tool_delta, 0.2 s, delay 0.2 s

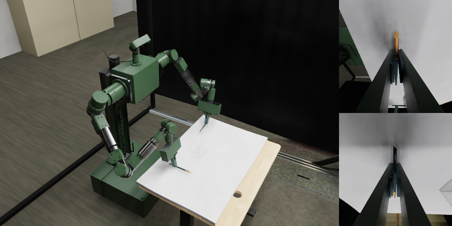R 29 1253 1292, 18 98 -11, 50 1 87, 5. L 264 1246 1713, -11 98 -18, 87 0 -49, 6. Base. Head 0 50. Camera 1280, 0 56 83, 100 0 0

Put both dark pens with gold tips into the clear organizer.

R496501485500500500495 L493501478500500500494 B500500500 E500500
